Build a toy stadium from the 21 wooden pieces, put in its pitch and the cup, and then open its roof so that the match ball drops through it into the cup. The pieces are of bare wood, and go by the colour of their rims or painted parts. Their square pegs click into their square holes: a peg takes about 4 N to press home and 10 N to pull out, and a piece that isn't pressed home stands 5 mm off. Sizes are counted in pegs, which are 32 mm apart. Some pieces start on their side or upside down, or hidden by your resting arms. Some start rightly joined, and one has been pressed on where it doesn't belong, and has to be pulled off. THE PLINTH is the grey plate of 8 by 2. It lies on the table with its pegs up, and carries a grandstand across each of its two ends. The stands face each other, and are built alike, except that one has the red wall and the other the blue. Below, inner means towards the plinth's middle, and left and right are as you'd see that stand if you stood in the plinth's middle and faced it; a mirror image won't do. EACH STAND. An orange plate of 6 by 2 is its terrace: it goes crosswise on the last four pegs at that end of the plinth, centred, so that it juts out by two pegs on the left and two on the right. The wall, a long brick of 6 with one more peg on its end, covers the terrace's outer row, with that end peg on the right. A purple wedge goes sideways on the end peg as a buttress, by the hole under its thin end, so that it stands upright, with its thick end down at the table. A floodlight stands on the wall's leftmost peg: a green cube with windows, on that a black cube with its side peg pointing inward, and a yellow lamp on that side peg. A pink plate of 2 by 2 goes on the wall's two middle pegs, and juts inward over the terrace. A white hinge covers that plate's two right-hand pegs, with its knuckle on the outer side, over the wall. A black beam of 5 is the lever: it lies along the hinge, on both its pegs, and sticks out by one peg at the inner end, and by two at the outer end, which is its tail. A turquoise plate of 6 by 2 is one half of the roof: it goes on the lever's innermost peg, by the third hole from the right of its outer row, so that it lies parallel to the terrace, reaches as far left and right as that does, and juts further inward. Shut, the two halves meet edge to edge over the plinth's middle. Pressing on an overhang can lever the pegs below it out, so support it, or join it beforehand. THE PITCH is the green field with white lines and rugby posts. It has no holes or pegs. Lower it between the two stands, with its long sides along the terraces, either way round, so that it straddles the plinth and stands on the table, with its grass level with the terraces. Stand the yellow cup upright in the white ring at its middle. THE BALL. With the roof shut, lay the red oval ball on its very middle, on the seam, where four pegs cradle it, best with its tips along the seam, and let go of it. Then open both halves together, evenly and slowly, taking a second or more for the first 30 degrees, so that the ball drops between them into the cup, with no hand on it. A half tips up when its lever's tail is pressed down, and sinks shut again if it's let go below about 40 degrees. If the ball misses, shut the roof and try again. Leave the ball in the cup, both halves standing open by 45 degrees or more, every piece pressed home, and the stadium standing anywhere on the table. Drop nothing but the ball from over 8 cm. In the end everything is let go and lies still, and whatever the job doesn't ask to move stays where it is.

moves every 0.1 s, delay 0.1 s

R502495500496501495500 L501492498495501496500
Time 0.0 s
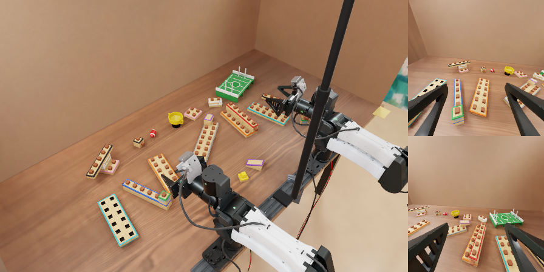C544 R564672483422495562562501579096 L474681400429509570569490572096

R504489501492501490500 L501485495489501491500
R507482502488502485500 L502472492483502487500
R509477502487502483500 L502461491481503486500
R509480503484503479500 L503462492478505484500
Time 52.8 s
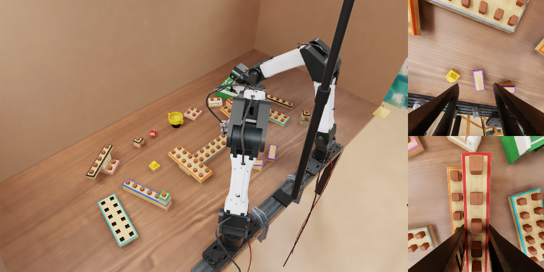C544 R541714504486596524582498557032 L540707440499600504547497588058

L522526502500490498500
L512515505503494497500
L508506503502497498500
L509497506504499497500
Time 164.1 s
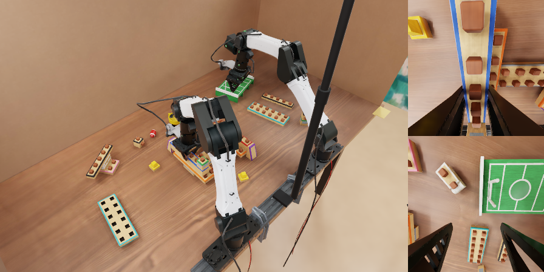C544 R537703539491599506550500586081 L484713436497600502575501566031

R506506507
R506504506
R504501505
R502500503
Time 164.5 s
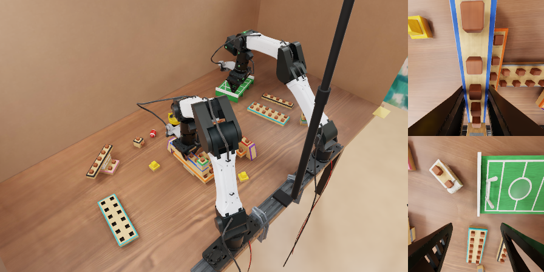C544 R538705541493600506551498586081 L484713436497600502575501566031

hold
hold
hold
L503500497
L505500494
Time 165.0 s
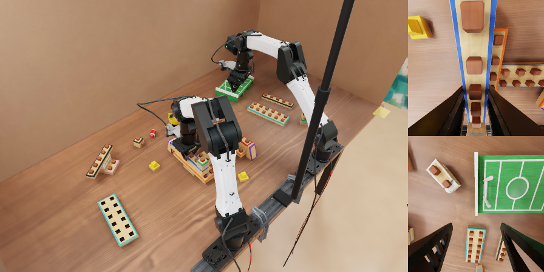C544 R538705541493600507551498586081 L484713436497600502575501566031

L506499494
L505497496502500501490
L504498499
L503497499
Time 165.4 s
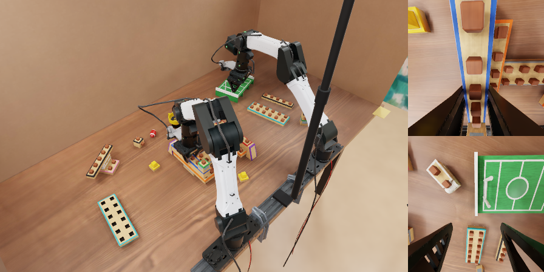C544 R538705541493600507551498586081 L485714434497600502575501566031

L501497501
L501496501
L501496501
L501497501
L501497501
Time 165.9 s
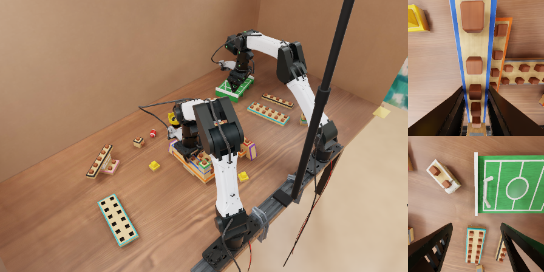C544 R538705541493600507551498586081 L486714434497600502575501566031

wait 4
L500501500
L501502500500500499490
L501503500
L501504500499500499490
L502508499497500498490
L502513497496500498490
L501509498497500498490
L501506499498500499490
L501506499
L501506499
L501506499
L501506499
L501506499
L501506499
L501506499
L500506499
L500505499
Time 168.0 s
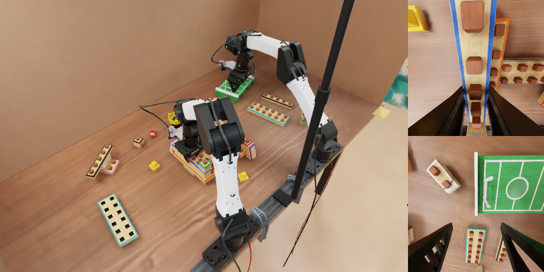C544 R538705541493600507551498586081 L486714434497600502575501566031

L500503500
hold
hold
L499503500500500501490
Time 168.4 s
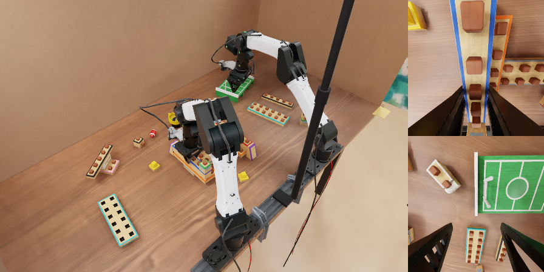C544 R538705541493600507551498586081 L486715434497600501575501566031

L499505500501500502490
L503515491497500500490
L508526481492500497490
L508525480492500497490
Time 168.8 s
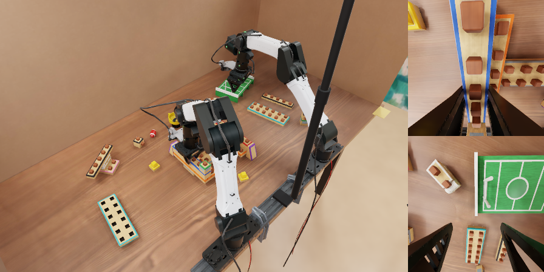C544 R538705541493600507551498586081 L486716434497600501575502566031

L512534471488500495490
L517543461484500493490
L520550455480500492490
L523557448477500491490
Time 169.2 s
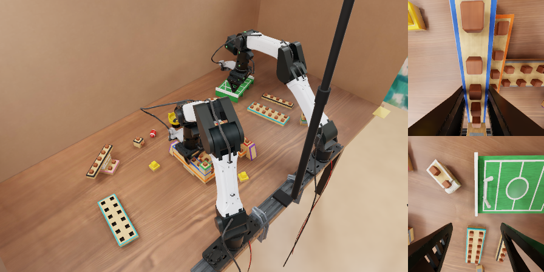C544 R538705541493600507551498586081 L486716434496600502575501566031

L523554450477500491490
L523552450478500491490
L522551451478500490490
L500500500500500500490
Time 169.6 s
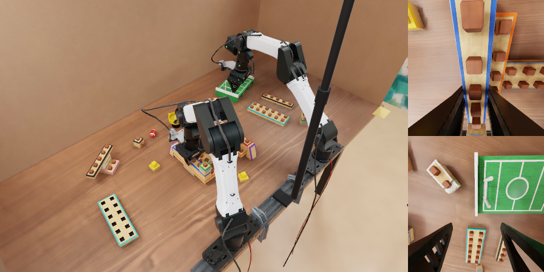C544 R538705541493600507551498586081 L486717434495600502575502566032

L500500500500500500490
L505503492
L505503492
R500492498500500500460 L505503492498500499520
R499484496501500500460 L505503492498500499520
R497492498501500501474 L505503493498500499514
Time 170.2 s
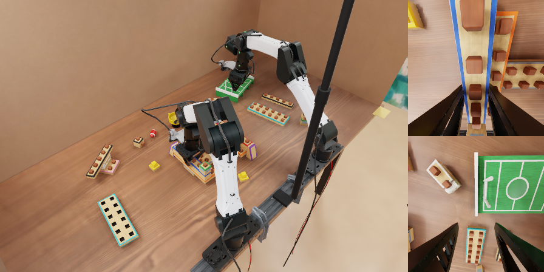C544 R538705541493600506551498586052 L487717434495600502575502566043

R496500503502500501492 L504502494
R498501502 L501482502503500501500
L498461510507500503500
L500455505504501502500
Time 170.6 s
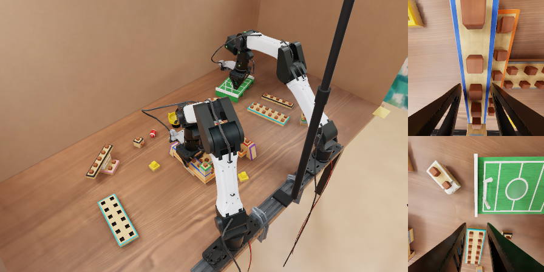C544 R538705542493599507551498586035 L487717433495600501575502566050

R500498499 L500454504503500501500
R499497500 L497468505504500501500
R500497500 L496480507505500502500
R499497500 L496485508505500502500
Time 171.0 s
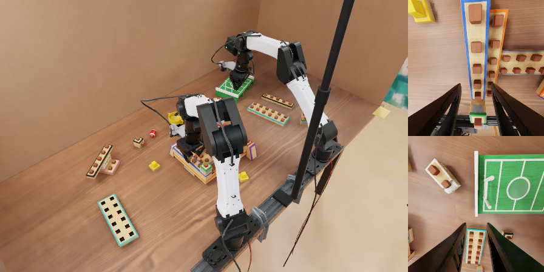C544 R538706541493600507551498586035 L488708431497600498575504566050

R499497500 L496485508505500502500
R499497500 L496485509505500502500
R499497500 L496485509505500502500
R499497500 L496487507505500502500
R499497500 L498491504503500501500
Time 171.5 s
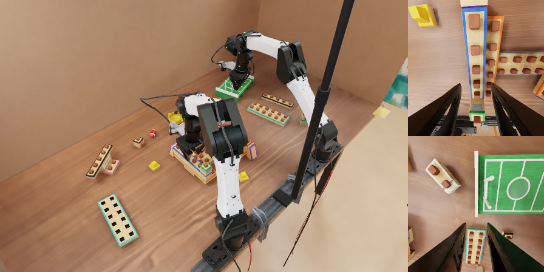C544 R538706541493600507551498586035 L488706432496600500575503566050

R500497500 L499496502
R500497501
R500497501
R500497501
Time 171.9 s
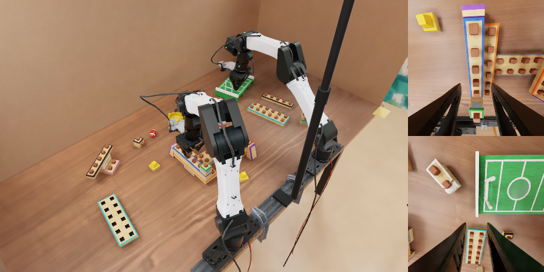C544 R538706541493600507551498586035 L488704433495600502575502566050

R500497502
R500507502
R499516502
R500525500
R502528497
R502525497
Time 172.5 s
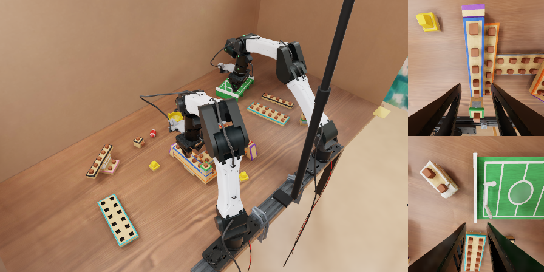C544 R537710542492599508551497586035 L488704433495600502575502566050

R502523497
R502520496
R503518496497500498500
R503515496497500498500
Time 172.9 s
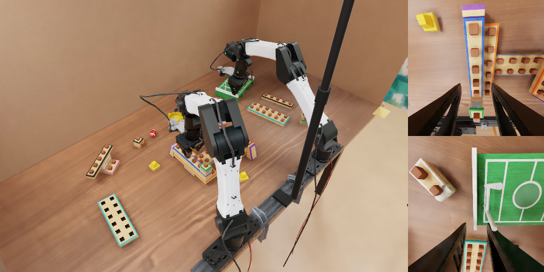C544 R537714543491599509551497586035 L488704433495600502575502566050

R503515496497500498500
R503515496497500498500
R503515496497500498500
R503515496497500498500
R503514496
R502511497
R501505498
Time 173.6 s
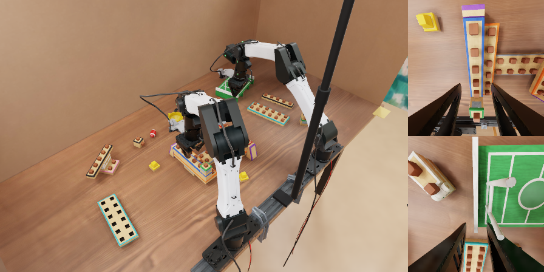C544 R537717542493599507551498586035 L488704433495600502575502566050

hold
hold
hold
hold
R500499500501500501465 L493499488500497500500
